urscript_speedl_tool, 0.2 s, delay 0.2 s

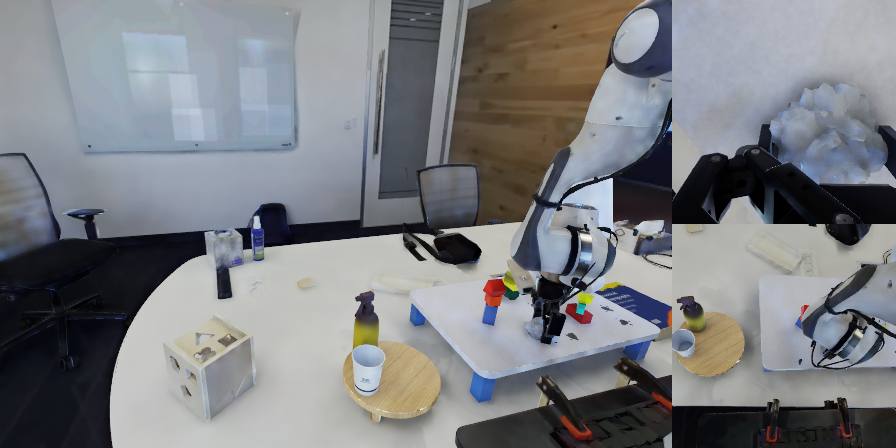R 544 553 752, 0 100 5, 24 -5 97, 77. Camera 662, 1 34 94, 100 -3 0

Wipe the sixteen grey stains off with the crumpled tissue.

speedl(in_tool([-0.133, 0.026, 0.001, 0.00, 0.00, 0.00]), a=5)
rq_move(148)
